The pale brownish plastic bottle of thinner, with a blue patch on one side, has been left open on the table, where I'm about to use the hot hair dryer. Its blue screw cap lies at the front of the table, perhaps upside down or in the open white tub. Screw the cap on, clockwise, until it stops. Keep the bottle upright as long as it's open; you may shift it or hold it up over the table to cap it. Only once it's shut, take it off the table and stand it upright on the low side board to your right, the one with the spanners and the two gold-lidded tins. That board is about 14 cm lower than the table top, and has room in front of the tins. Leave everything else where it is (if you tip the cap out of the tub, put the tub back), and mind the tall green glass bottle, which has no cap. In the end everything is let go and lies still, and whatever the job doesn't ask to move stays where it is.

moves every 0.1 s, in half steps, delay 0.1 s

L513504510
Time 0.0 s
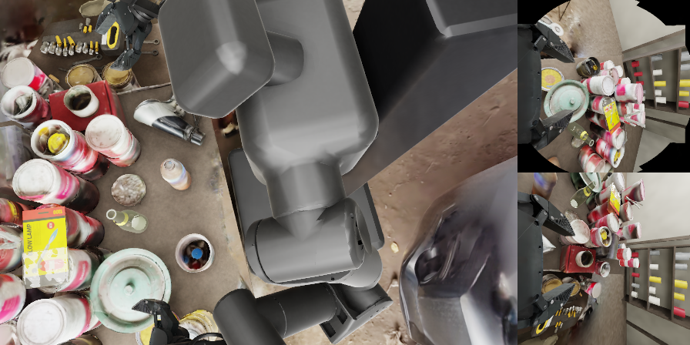C575 R407688379425558467458497591108e530677396 L436691217420559508511501599109e556679245

L523510522501500504500
L539518535501500506500
L552524543501500506500e590456569
L553526545501502504500e592442555
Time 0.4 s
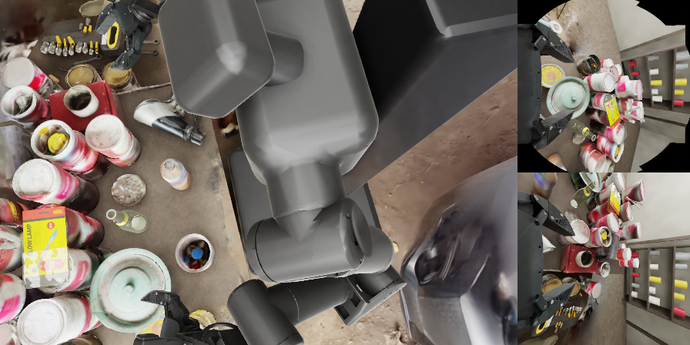C575 R407688379425558467458497591108e530677396 L441693223417555509511501599109e564674254

L558528542502502502500
L555528545503500505500
L557530550503500505500e592400519
L543528533e564424494
